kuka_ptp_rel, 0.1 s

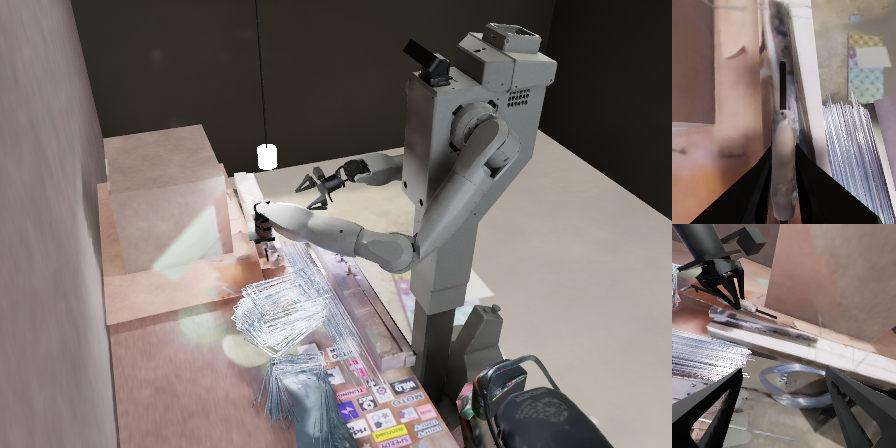R joints 30 -14 0 133 3 -35 0, 443 -249 140, 93 0 -37, 11 -96 27, 89. L joints 46 12 -54 -71 -14 32 74, 624 -131 85, -7 -52 -85, -99 13 0, 22. Camera 976 1558 1318, -28 -78 -56, -94 34 0

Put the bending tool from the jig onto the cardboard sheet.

L: PTP_REL {A1 -0.12, A2 -0.11, A3 -0.03, A4 0.46, A5 -0.01, A6 -0.42, A7 -0.24}
L: GRIP(0.0)
